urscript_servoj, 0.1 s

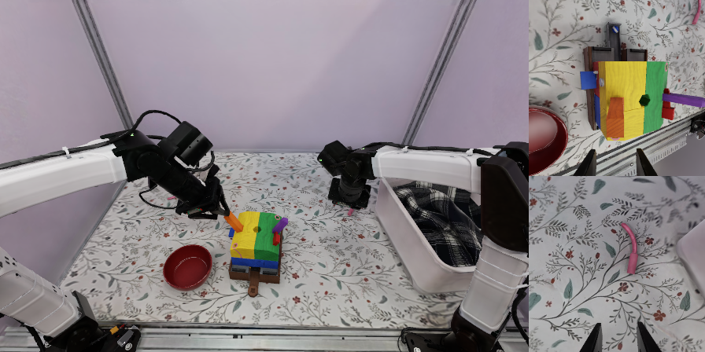R joints 36 105 79 -49 23 53, 355 -223 106, 43 -19 -88, -36 -93 2, 30. L joints -44 85 76 -54 13 -46, 227 125 198, 18 -47 -87, -8 -88 46, 34. Camera -172 9 649, 77 2 -64, 2 -100 -1
servoj([0.6230, 1.8331, 1.3702, -0.8618, 0.4008, 0.9285]) # right
rq_move(173) # right
servoj([-0.7649, 1.4792, 1.3281, -0.9466, 0.2190, -0.8082]) # left
rq_move(163) # left

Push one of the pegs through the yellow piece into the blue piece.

servoj([0.5816, 1.9136, 1.3786, -0.8704, 0.4893, 1.0259]) # right
rq_move(175) # right
